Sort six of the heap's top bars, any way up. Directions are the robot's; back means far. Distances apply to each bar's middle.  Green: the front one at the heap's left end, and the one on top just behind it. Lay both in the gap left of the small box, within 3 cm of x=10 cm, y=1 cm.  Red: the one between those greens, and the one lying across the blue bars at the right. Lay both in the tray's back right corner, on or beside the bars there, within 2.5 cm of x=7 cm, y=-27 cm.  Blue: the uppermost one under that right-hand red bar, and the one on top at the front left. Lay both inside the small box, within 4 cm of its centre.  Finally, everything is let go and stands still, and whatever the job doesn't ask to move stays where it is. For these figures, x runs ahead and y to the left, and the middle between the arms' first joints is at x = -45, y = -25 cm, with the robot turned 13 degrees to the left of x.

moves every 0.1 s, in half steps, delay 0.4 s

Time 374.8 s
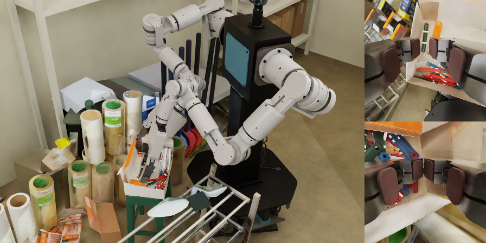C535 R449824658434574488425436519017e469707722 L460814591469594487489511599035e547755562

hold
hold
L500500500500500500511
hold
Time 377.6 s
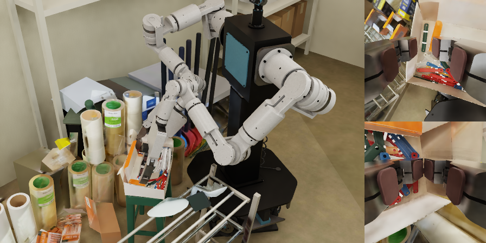C535 R449824658434574488425436519017e469707722 L460814591469594487489511599038e547755562

hold
L500500500500500500511
hold
hold
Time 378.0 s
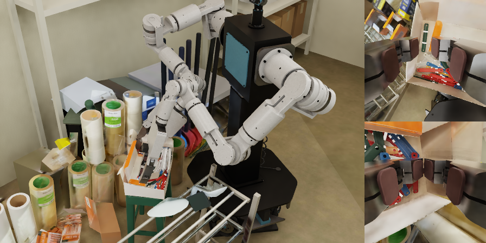C535 R449824658434574488425436519017e469707722 L460814591469594487489511599032e547755562

L500500500500500500511
hold
hold
L500500500500500500512
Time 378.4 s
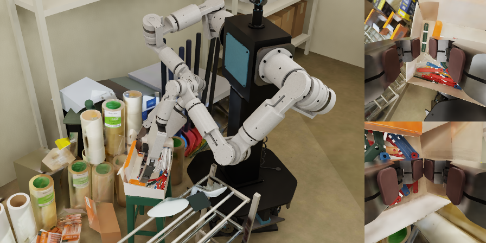C535 R449824658434574488425436519017e469707722 L460814591469594487489511599034e547755562

hold
hold
L498500499500500500510
L500500500
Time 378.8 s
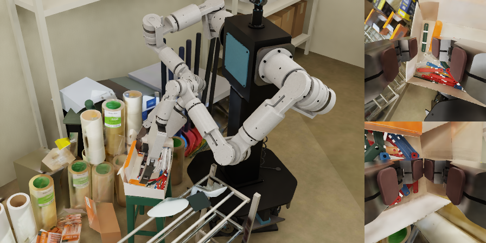C535 R449824658434574488425436519017e469707722 L460814591469594487489511599038e547755562

hold
L500500500500500500512
hold
hold
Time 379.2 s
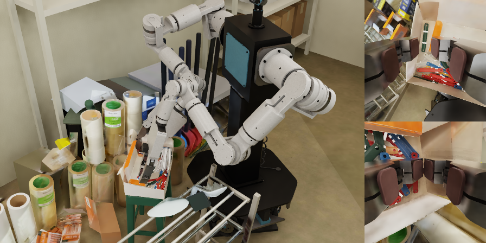C535 R449824658434574488425436519017e469707722 L460814591469594487489511599031e547755562

L500500500500500500511
hold
hold
L499500502500500500511
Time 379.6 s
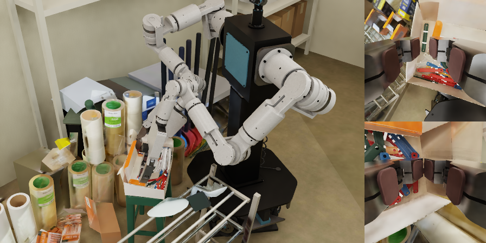C535 R449824658434574488425436519017e469707722 L460814591469594487489511599035e547755562

hold
hold
L500500500500500500511
hold
